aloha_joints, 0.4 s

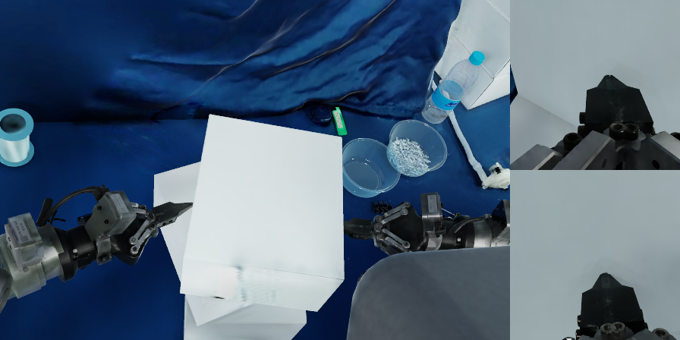R joints -133 14 98 136 76 -5 -44, 288 -66 320, 21 96 -18, 98 -21 0, 0. L joints 105 -28 -81 -133 -69 19 48, 324 145 322, 42 -89 -18, -90 -43 0, 0. Camera 2 201 982, 49 -20 -85, -10 -98 18
[1.835, -0.493, -1.413, -2.328, -1.208, 0.338, 0.836, 0.00, -2.322, 0.249, 1.703, 2.365, 1.324, -0.095, -0.763, 0.00]

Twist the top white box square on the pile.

[1.858, -0.547, -1.465, -2.321, -1.192, 0.355, 0.922, 0.00, -2.315, 0.069, 1.685, 2.271, 1.373, -0.056, -0.686, 0.00]
